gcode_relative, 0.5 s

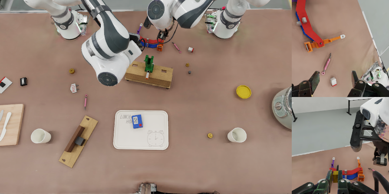R 292 -62 305, -85 18 -50, 21 98 -1, 11. L 158 131 212, -45 24 -86, -74 44 51, 60. Camera 852 20 1050, -33 -2 -94, -1 100 -2

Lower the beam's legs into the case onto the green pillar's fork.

T1 G91 G1 X0.0 Y0.0 Z0.0 A0.0 B0.0 C0.0 S0.2
T2 G91 G1 X1.8 Y-37.7 Z-17.6 A-9.5 B-6.6 C-21.9 S59.7
